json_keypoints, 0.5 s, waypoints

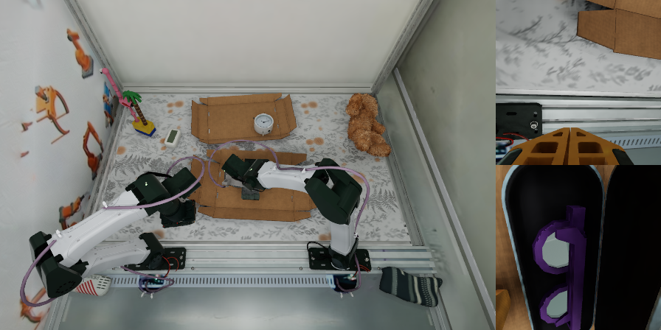R 284 -19 40, 49 -3 -87, 87 -5 49, 91. L 91 183 132, 3 -17 -98, 12 -98 17, 0. Camera -179 -1 946, 50 0 -87, 0 -100 0
{"right": {"points": [225.1, -15.4, 144.3, 236.1, -16.3, 12.5, 332.5, -21.4, 67.4]}, "left": {"points": [87.4, 203.7, 250.2, 91.8, 173.3, 133.7, 89.3, 192.8, 130.2]}}

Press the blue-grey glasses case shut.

{"right": {"points": [212.9, -15.4, 133.8, 233.0, -18.8, 5.6, 317.6, -22.8, 57.4]}}
